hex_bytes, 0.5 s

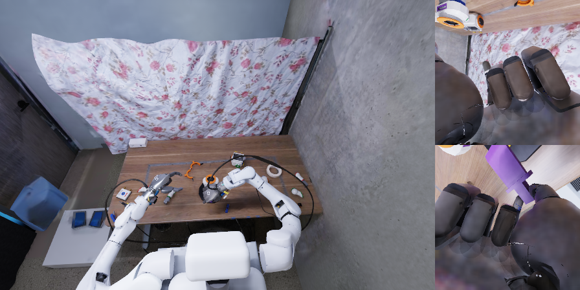R -33 1135 506, 0 97 23, 100 0 -1, 14, tips -42 -143 233, -42 -169 237, -20 -140 138, -1 -142 133, 16 -149 128. L -219 1010 562, 61 75 25, -16 -19 97, 71, tips -95 123 213, -96 208 218, -43 152 124, -25 150 119, -8 162 111. Camera 1284, 1 76 65, 100 -1 0

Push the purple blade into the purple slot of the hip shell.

8787F982D8568057F2FFF80080080080080080080080080080080080080080080080080080080080080037F800800800800800800800800800800800800800800800
